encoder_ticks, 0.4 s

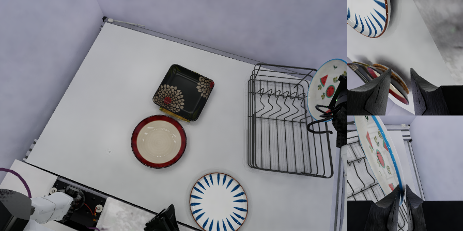R joints 0 111 108 -31 24 -11, 526 -384 262, 75 -42 -51, -23 -89 40, 7. L joints -96 94 56 -33 -29 39, 77 -15 72, 46 -33 -82, -64 52 -57, 30. Camera 155 -5 774, 31 11 -94, 33 -94 0
2045,3309,3272,1690,2323,1920,7,960,3117,2688,1671,1715,2496,30

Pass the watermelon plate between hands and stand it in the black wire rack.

2046,3291,3245,1733,2326,1904,0,1015,3060,2601,1824,1837,2769,30
